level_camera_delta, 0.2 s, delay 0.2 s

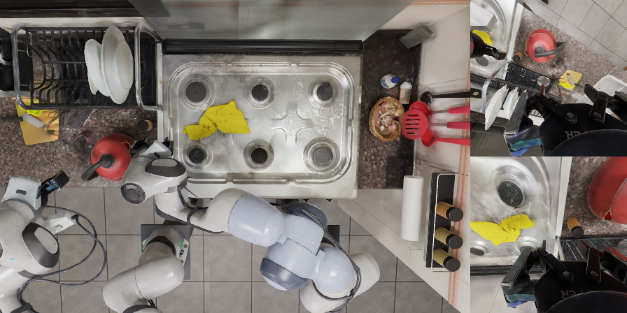R -282 1227 -81, -2 93 36, -100 -3 1, 72. L -544 998 -185, -12 97 23, -88 0 -47, 87. Camera 1372, 0 99 -11, 100 0 0

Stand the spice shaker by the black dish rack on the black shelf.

R450523521503488497501 L500500500500500500501
